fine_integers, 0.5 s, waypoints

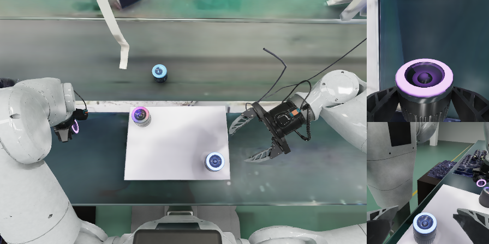R 251 -161 268, -47 81 -34, 86 50 0, 78. L 338 420 66, -10 33 -94, -96 -27 0, 57. Camera 150 -7 847, 27 0 -96, 1 -100 0
25099,-16125,26803,-9886,-17167,-6899,7759,33758,42031,6573,-23158,17564,4101,5714

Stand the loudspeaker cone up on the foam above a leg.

25097,-16125,26798,-9883,-17168,-6895,7872,32464,39966,7480,-24219,18072,3451,1646
